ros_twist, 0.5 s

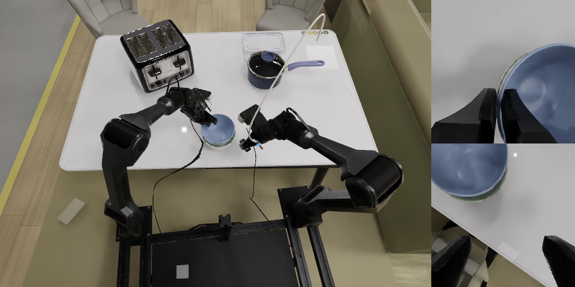R 239 -137 133, 33 21 -92, 55 -83 0, 81. L 352 35 76, 12 -31 -94, -53 -82 20, 3. Camera -184 8 910, 47 -1 -88, -5 -100 -2

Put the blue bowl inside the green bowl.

right_twist: {linear: {x: 0.000, y: 0.000, z: 0.000}, angular: {x: 0.00, y: 0.00, z: 0.00}}
right_gripper: {position: 0.081}
left_twist: {linear: {x: -0.001, y: 0.000, z: 0.001}, angular: {x: 0.00, y: 0.00, z: 0.00}}
left_gripper: {position: 0.000}
